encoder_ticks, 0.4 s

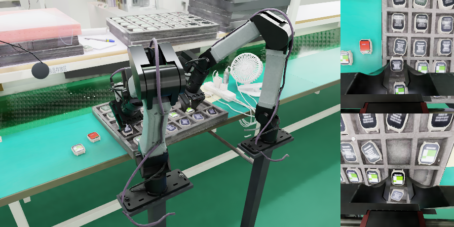R joints 26 91 51 -22 8 21, 305 -92 38, 47 8 -88, 7 -100 -6, 47. L joints -12 72 29 -3 -12 -13, 300 192 49, 71 5 -70, 9 -100 2, 39. Camera -495 484 584, 74 -45 -50, -52 -85 0
2346,3088,2628,1796,2134,2288,47,1909,2864,2374,2018,1913,1896,39

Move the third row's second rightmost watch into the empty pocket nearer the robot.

2343,3027,2630,1789,2132,2285,46,1912,2871,2357,2050,1913,1900,27
